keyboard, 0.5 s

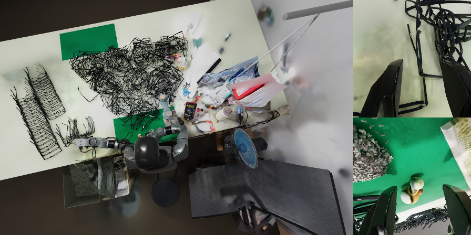R -253 1105 16, -62 79 -2, -29 -24 -93, 44. L -683 1046 -16, -87 49 -3, -5 -5 100, 35. Camera 1133, 0 99 16, 100 0 0

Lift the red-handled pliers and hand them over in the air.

R> r9 s10 k19 e8 j4
